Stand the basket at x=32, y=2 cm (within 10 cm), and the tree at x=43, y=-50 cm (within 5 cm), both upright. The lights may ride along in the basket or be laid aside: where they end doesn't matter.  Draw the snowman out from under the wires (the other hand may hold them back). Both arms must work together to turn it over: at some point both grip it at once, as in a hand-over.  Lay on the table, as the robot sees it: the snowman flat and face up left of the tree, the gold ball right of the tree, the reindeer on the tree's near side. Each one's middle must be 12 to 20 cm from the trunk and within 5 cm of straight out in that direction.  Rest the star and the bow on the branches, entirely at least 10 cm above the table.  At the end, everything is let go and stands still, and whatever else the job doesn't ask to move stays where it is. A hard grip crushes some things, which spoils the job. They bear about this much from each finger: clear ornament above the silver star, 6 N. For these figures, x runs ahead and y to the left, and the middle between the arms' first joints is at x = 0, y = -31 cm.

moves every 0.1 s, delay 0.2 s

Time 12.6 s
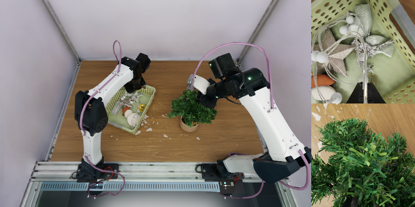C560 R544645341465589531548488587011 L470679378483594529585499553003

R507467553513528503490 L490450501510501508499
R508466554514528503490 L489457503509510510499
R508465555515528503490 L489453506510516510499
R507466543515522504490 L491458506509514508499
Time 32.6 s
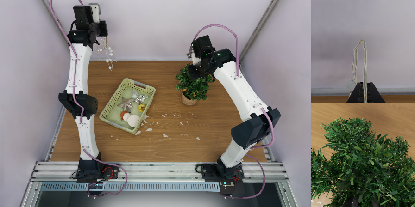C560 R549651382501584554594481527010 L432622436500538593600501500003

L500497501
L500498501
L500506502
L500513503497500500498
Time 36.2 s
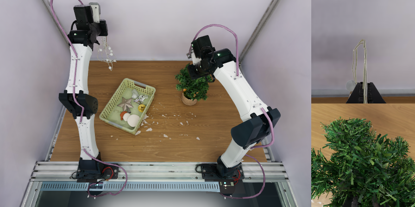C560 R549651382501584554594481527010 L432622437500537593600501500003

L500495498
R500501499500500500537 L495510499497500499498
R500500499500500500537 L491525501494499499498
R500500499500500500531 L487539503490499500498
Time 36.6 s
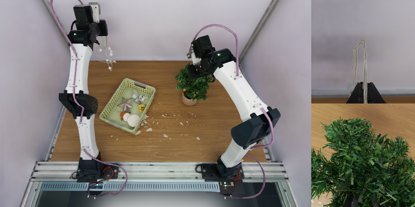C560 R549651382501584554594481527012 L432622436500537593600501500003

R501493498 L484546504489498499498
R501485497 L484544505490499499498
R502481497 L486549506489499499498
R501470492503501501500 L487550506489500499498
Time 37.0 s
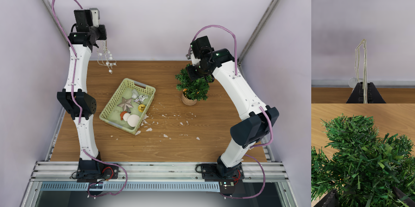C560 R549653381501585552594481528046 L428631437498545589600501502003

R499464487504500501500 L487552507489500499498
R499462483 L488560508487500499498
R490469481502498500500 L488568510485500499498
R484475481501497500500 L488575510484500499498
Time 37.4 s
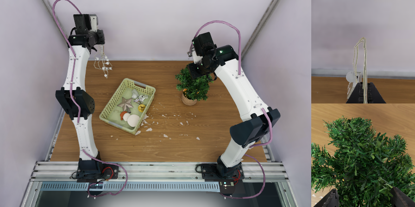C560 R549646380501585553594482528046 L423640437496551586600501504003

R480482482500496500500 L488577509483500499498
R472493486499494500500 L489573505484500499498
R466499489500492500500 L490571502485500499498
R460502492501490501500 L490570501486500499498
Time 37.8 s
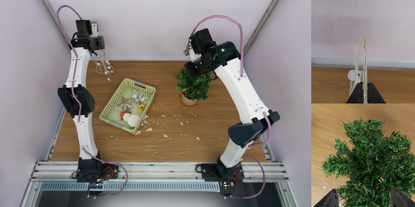C560 R543640374497585553592483534046 L419654440495559581600500506003

R470499495502493501500 L494560500489501499498
R469502497502492502500 L494562502490501499498
R467504499502491502500 L493565503490500499498
R459508499502489503500 L492568504490500499498
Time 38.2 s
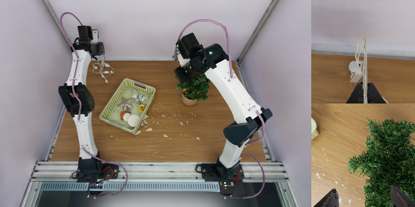C560 R532643371493587549588483544046 L416665439494565575600500508003

R466506500502491503500 L494560503491500499498
R467512501500490502500 L493566501490500499498
R470518501498489500500 L493568499489500499498
R466526500496486499500 L492573499489499499498
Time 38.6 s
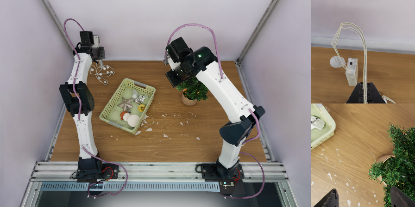C560 R523647369488588546584484552046 L414675441493568573600500509003

R472521500497488499500 L494567498489500499498
R470522498497488499500 L493570496488499499498
R471523498497487500500 L493569496489499499498
R467527497496486499500 L492573496488499499498
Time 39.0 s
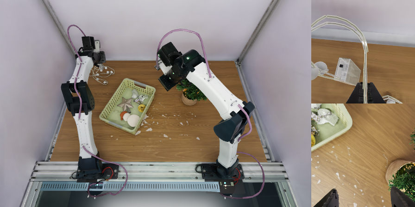C560 R515655368486591539578486561046 L412685442492571570599500511003

R472523498497488500500 L493567494489499499498
R472525498496488499500 L495558492489499499498
R470523498497487500500 L498543492491500499498
R467525498496485500500 L499533493493500500499
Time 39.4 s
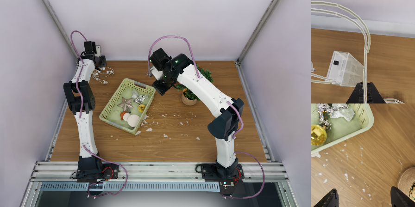C560 R508664367484594531571489570046 L410696443492573567599500512003

R470518499498487501500 L500533492493500500498
R469515499498487502500 L500533492492500499499
R469514499498487502500 L500534491492500499498
R466515499498486502500 L501533491492500499498
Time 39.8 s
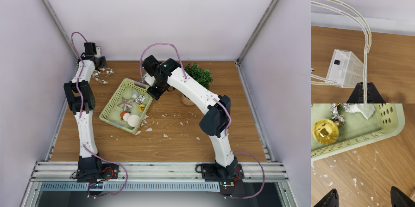C560 R501675365486597521562492578046 L409697443492573568599500512003

R472515497497487501500 L500528491493500499498
R477515494496488500500 L500517493495500500499
R481510494497490500500 L499506496
R483505495498491501500 L499500498
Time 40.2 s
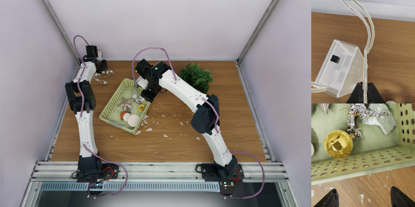C560 R492683366484597515553496585046 L409704441492577564599500512003

R485504494498492500500 L500499498
R487503494498492500500
R489502495498493500500 L500497500
R492501494498494500500 L500497500
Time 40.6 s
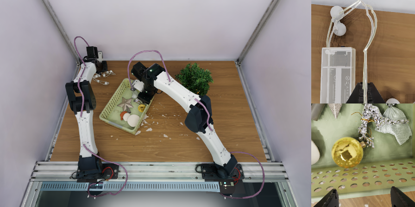C560 R487688365483598511547498588046 L409706441492578562599500512003

R493500494498495500500 L500497500
R493499494498495500500 L500497501
R492499495499495501500 L500497501
R494499494499495500500 L500497501
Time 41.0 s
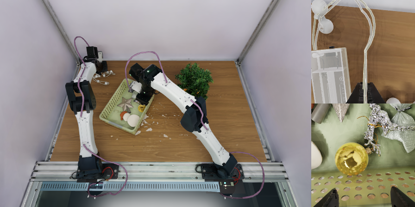C560 R485690365484598508544500590046 L409706440492578562599500512003

R498497493499496500500 L500497501
R498495495499497501500 L500497501
R498494495 L500497501
R498494496 L500497501
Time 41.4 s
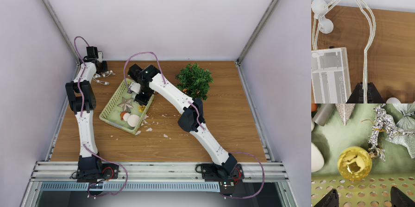C560 R484692365484598507542500591046 L409706440492578562599500512003

R498494496 L500497501
R499494497 L500497501
R498494498 L500497501
R498494499 L500497501
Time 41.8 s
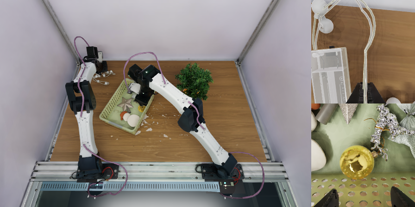C560 R484692364484599506541501591046 L409706440492578562599500512003

R499494500 L500497501
R499494500 L500497501
R500495501 L500497501
R500497501 L500497501
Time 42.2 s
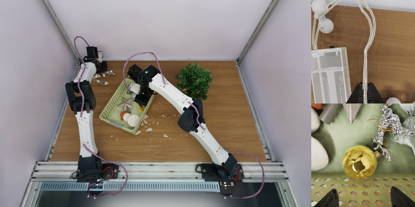C560 R483691364483598505540502592046 L410706440492578562599500512003

R500497501 L500497501
R500497501 L500497501
R500497501 L500497501
R500498500 L500497501
L500498501
L500498501
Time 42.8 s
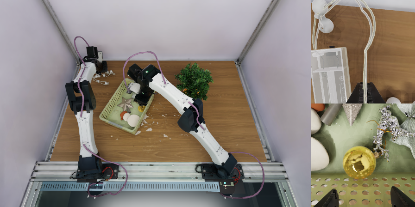C560 R483690364483598506540502592046 L410706440492578562599500512003

L500498501
hold
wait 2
R499497501
R499496502
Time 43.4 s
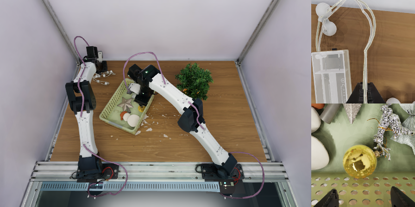C560 R484691363484599505540502592046 L409705440492578562599500512003

R499497502
R499497502
R499497502 L500499500500500500538
R499497501 L500499500500500500538
R499497501 L500499500500500500529
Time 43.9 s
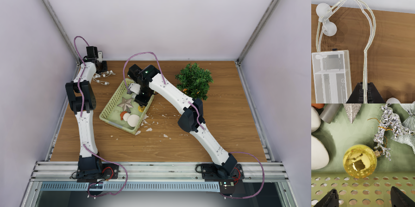C560 R484691363484599505540502592046 L409705440492578562599500512007

R499497501
R499498501
hold
hold
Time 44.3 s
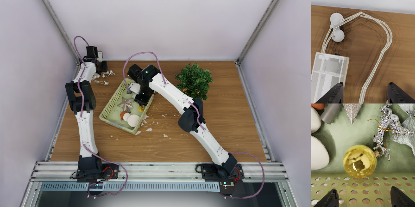C560 R483691363483598505540502592046 L409705441492578562599500512040

R501502500
R502504499
R502504499 L500479495
R502504499 L500458489
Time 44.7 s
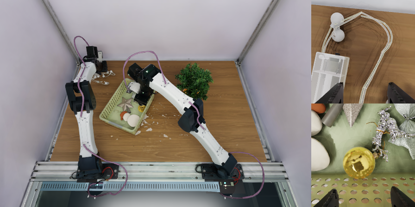C560 R483689364482598507540501592046 L409705440492578562599500512040

R501504499 L502443480
R501504499 L505430474501501500500
R501503499 L509440465498505500500
R501503499 L514464456492509500500
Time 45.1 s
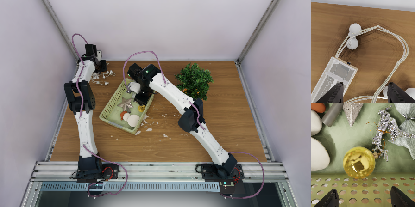C560 R483689364482598506540501592046 L410698437493579560599500512040

R501503499 L516494455486511499500
R501503499 L520513452482512498500
R501502500 L523519450482513498500
L525515446482514498500
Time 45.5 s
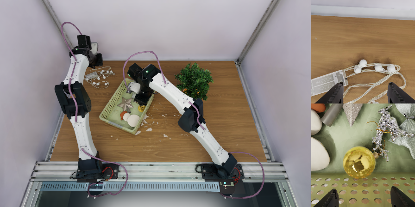C560 R483690364482598506540501592046 L412681428494580560600502507040

L527505447485515498500
L527497449487515497500
L528500449487515497500
L530504447485515497500
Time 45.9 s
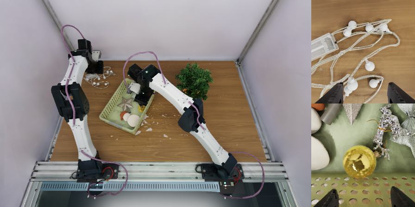C560 R483690364483598506540502592046 L415684415500588547600501496040

L531507446484516497500
L531508445484516497500
L531508444484516497500
L530507444484515497500
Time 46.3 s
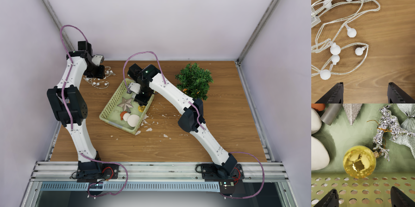C560 R483690364483598506540502592046 L421683402506593537599500485040

R500503499 L528506447485514497500
R500503499 L523506457487511497500
R500503499 L520507461488510496500
R501503500 L518507465489509497500
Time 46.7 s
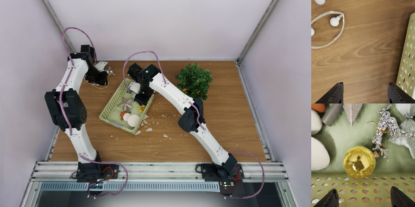C560 R483689364482598506540501592046 L427683389510596525596497473040

R501503500 L518508465489509497500
R501503500 L518507468490508497500
R500503499 L517506471491507497500
R500503499 L515506474491506497500
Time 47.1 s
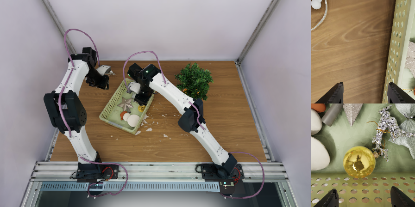C560 R483689364482598506540501592046 L430683382512598518594494467040

R500502500 L513507475492505497500
L513507476492505497500
L513506476492505497500
L513505478493505497500
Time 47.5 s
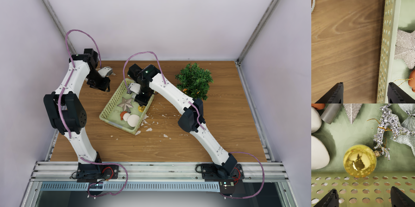C560 R483690363483598505540502592046 L431683379513598514593493464040

L512506480493504497500
L511506482494503497500
L510506484494503497500
L510506485495503497500
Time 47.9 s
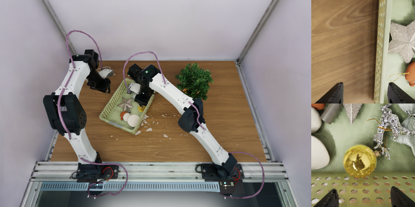C560 R483690363483598505540502592046 L432683376513598512592492463040

L510506486495503497500
L510506486495503497500
L509505489496502497500
L506503493497501498500
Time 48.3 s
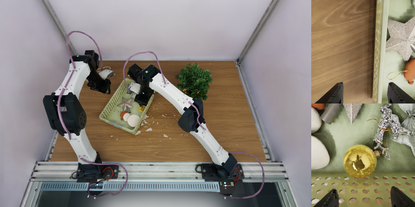C560 R483690363483598505540502592046 L433683375514599510592491462040

L502501496
hold
hold
hold
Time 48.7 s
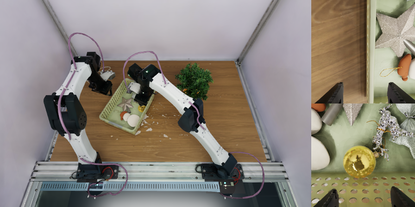C560 R483690364482598506540501592046 L435684373516598507591488461040

hold
L503512501
L506521501
L509528501
L509525507
L506520511504499500500
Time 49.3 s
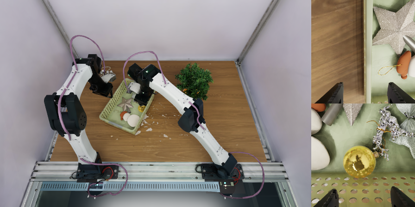C560 R483690364482598506540501592046 L436688370517599504591486460040

L503516513504498500500
L502515512504497500500
L502514511503497500500
L503515510502497500500
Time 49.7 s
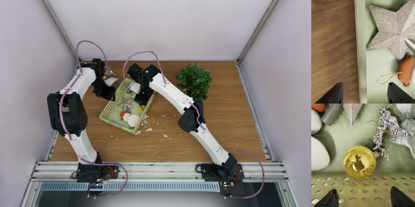C560 R483690364482598506540501592046 L438693370517599504590486459040

L503514509
L502515509
L502515507
L501513507
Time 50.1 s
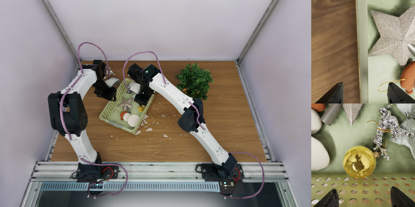C560 R483690364483598506540502592046 L438695371517598506590487459040

L501511507
L501510507
L501510506
L501510505
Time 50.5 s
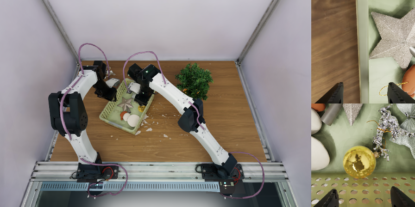C560 R483690364483598506540502592046 L439696372517598507590487459040

L501509505
L500508503
L499505501
L499501501
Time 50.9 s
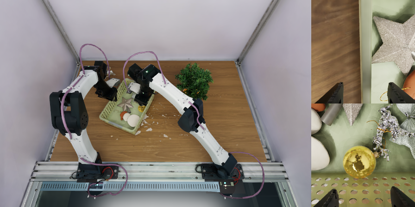C560 R483690364483598506540502592046 L439698373517598507591487461040

hold
hold
hold
L499499499500501501461
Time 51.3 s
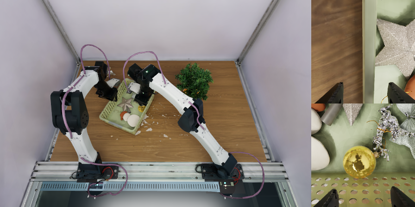C560 R483690364483598506540502592046 L439699373517598507591487461040

L499499499500501501461
L499499499500501501478
L499499499500500501495
L499499499500500501495
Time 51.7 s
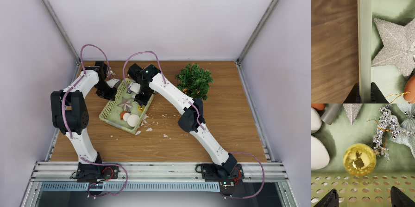C560 R483690364483598506540502592046 L439699373517598507591487461006

L499499499500500501495
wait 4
R501499498502498499513 L500498493500497500495
R502498496504495499513 L501497488500494500495
R504497492506491498509 L503497478500488500495
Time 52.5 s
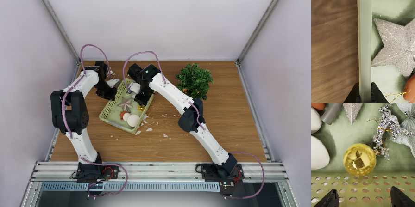C560 R483690364483598506540502592048 L439699373517598507591487461006

R503486489510486499500 L504497473500484500495
R501474489516482502500 L506496467500479500495
R502473489518480502500 L506496465500476499495
R501478493515485503500 L505496475500481499495
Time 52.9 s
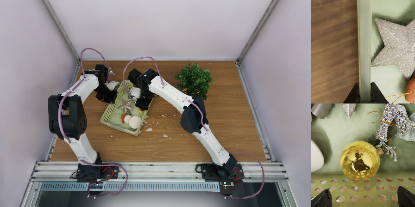C560 R485695360488599505533499594058 L440699367515599509594489469006

R499482497514486503500 L504496479501481499495
R499488499513487502500 L505497483501483499495
R503493496512487500500 L505497481501483499495
R502490495510489500500 L504496486501485499495
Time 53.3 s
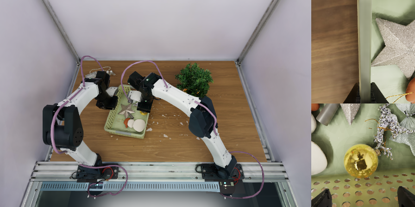C560 R486692357486598514519489598058 L442699357512599510598489485006

R500486496510490502500 L503497489501487499495
R500485497509492502500 L503498492501489499495
R503488497508493501500 L503498492501490499495
R503489496507494501500 L503498492501490499495
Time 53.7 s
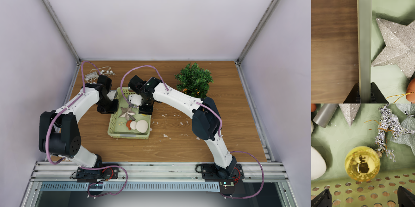C560 R487693355486597518509483598058 L443699352511599511599489496006

R503490496507494501500 L502498492501491498495
R503490495507494501500 L502498492501491498495
R502488496507494501500 L502498493501492499495
R501487497506496502500 L502498496501494499495
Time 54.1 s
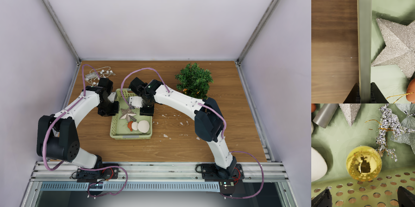C560 R488693354485597521504480598058 L444699349510599512599490502006

R501487499505497502500 L502498499501495499495
R502488499504498502500 L501498501501497499495
R503489498503498501500 L501498501501497498495
R503489498503499501500 L501498501501497498495
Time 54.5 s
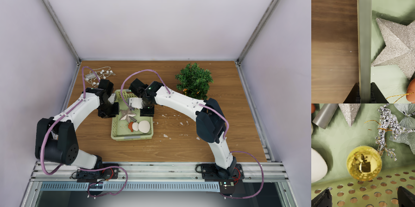C560 R488693354484596523501477597058 L444699347510599513599490506006

R502490498 L500498501501497499495
R501493499 L500498502
R500498499 L500498502
R500502500 L500498502
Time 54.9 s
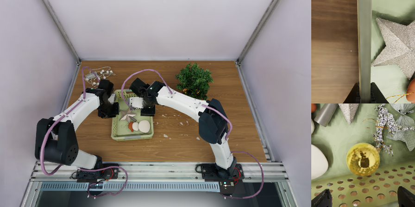C560 R488690353483595525500475597058 L444699347509599513599490508006

R500504500 L501498502
R500504500 L501498502
R500504500 L501498502
R500504500 L501498502
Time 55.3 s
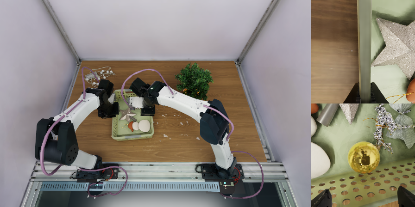C560 R488689353482595526500474596058 L444699347509599513599490510006

R500503500 L501498502
R500503500 L501498502
R500503500 L501498502
R500503500 L501499502
R500503500 L501499502
R500503500 L501499502
R500503500 L501499502
R500503500 L501499502
R500503500 L501499502
R500503500 L501499502
R500502500 L501499502
L501499502
L501499502
L501499502
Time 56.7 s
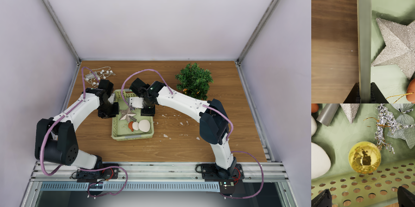C560 R488690353483595526500474597058 L444699347509599513599490510006

L501499502
R496513505500502495500 L501499502
R493524509500504490500 L501499502
R493525510500504489500
R496523508500505488500
R501514506500506488500
